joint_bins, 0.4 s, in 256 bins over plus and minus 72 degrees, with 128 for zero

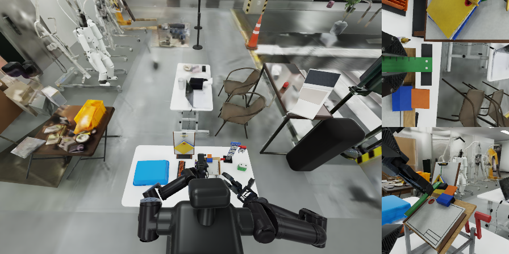R joints 29 -76 27 -123 -129 -9 24, 339 -182 295, 71 65 -26, -17 -20 -96, 98. L joints -27 17 -59 -100 70 22 67, 483 -42 242, 72 -10 -69, -2 -99 12, 26. Camera -81 67 1420, 62 -1 -79, 1 -100 2

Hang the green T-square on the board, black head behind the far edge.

128 128 128 128 128 128 128 242 128 127 127 132 126 126 125 32
